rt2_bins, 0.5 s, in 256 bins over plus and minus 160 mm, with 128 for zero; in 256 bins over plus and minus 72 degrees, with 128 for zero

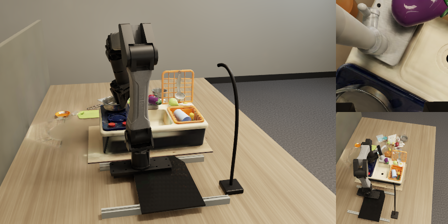R 271 40 146, 22 -22 -95, -88 -46 -10, 21. Camera -903 115 597, 90 -20 -38, -22 -98 1

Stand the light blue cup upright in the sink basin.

0 121 109 154 137 119 110 66
